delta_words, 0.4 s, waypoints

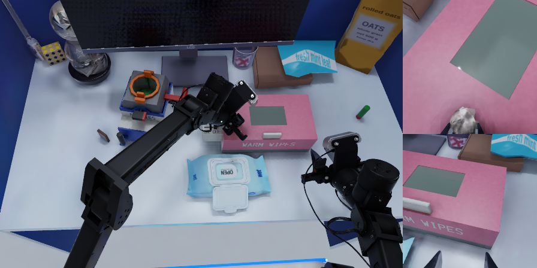R 312 694 319, -20 47 86, 97 1 23, 35. L 114 751 446, 53 76 37, 56 1 -83, 20. Camera 851, 2 89 46, 100 -2 0

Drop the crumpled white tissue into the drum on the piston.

R right 0 L left 3 up 12 away 1 tipaway 0 close 13
